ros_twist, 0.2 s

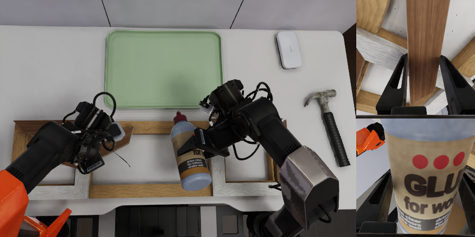R 208 -72 153, -34 66 -67, -14 -74 -65, 69. L 223 184 82, 1 -4 -100, -87 -49 1, 37. Camera 146 1 873, 21 -6 -98, -2 -100 6

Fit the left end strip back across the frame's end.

right_twist: {linear: {x: 0.000, y: 0.016, z: -0.017}, angular: {x: -0.07, y: -0.29, z: 0.33}}
right_gripper: {position: 0.047}
left_twist: {linear: {x: -0.014, y: 0.108, z: 0.002}, angular: {x: 0.05, y: 0.01, z: 0.49}}
left_gripper: {position: 0.014}
